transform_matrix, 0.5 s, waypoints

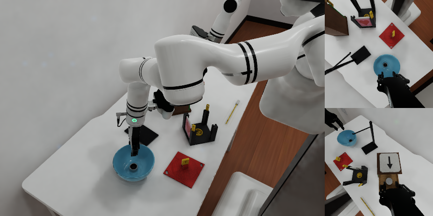R 379 -157 169, 22 22 -95, 73 -68 1, 42. L 395 298 143, 15 2 -99, -70 70 -9, 43. Camera 53 686 799, 37 -63 -68, -85 -52 1
right matrix: 0.647 0.730 0.219 0.379 0.696 -0.683 0.222 -0.157 0.311 0.009 -0.950 0.169; gripper: 0.042
left matrix: -0.694 -0.704 0.150 0.395 -0.710 0.704 0.023 0.298 -0.122 -0.091 -0.988 0.143; gripper: 0.043

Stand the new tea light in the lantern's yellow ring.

right matrix: 0.650 0.731 0.209 0.386 0.696 -0.683 0.223 -0.150 0.306 0.001 -0.952 0.143; gripper: 0.020
left matrix: -0.694 -0.705 0.150 0.395 -0.710 0.704 0.025 0.298 -0.123 -0.089 -0.988 0.143; gripper: 0.044
